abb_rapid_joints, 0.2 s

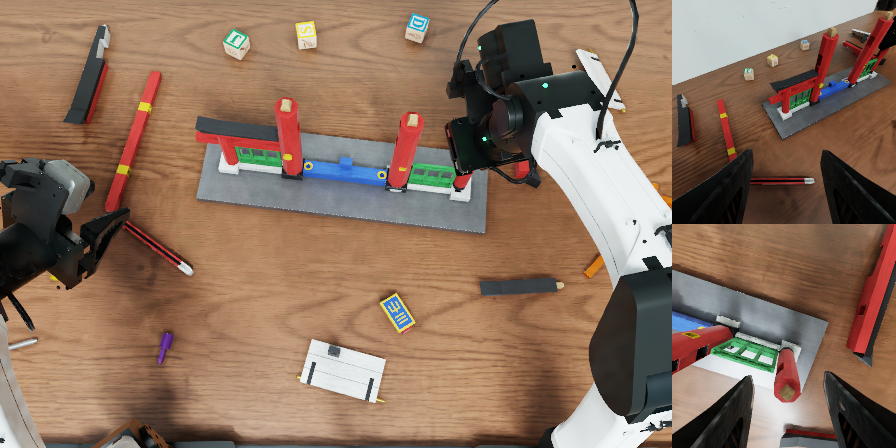R joints 13 106 86 -52 -2 -2, 408 -156 126, 28 8 -96, 26 -97 -1, 53. L joints 36 70 52 -45 57 59, 288 293 219, 70 -51 -49, -59 -81 -1, 54. Camera 31 37 885, 33 -1 -94, 1 -100 1
T_ROB_R: MoveAbsJ [12.9,106.5,86.0,-52.1,-2.0,-2.3], vmax, fine, tool0;
T_ROB_R: g_MoveTo 53.0;
T_ROB_L: MoveAbsJ [35.8,70.2,51.9,-45.3,56.8,59.2], vmax, fine, tool0;
T_ROB_L: g_MoveTo 54.1;

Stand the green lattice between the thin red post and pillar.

T_ROB_R: MoveAbsJ [13.5,107.2,83.6,-50.7,-1.1,-1.9], vmax, fine, tool0;
T_ROB_R: g_MoveTo 53.7;
T_ROB_L: g_MoveTo 53.9;
